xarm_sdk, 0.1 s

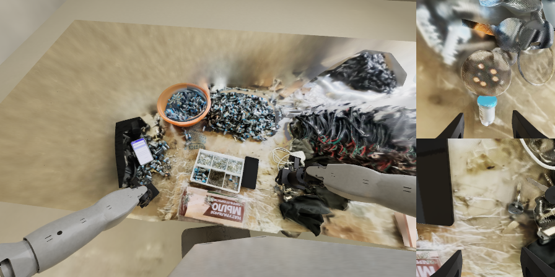R 329 -315 135, 16 13 -98, -34 -92 -18, 50. L 355 332 18, 19 8 -98, 62 -78 5, 40. Base. Head -6 62. Camera 166 52 931, 47 -5 -88, -11 -99 0
right.set_servo_cartesian([329.0, -314.6, 134.6, -169.9, -5.7, -21.4])
right.set_gripper_position(472)
left.set_servo_cartesian([354.7, 332.4, 17.7, 177.0, -11.4, 39.3])
left.set_gripper_position(381)
base.move(0.0, 0.0, 0.0)
head.move(-6.0, 62.0)

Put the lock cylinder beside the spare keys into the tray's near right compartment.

right.set_servo_cartesian([329.1, -314.8, 134.4, -169.9, -5.7, -21.4])
right.set_gripper_position(480)
left.set_servo_cartesian([350.3, 331.0, 12.0, 177.4, -10.9, 39.3])
left.set_gripper_position(386)
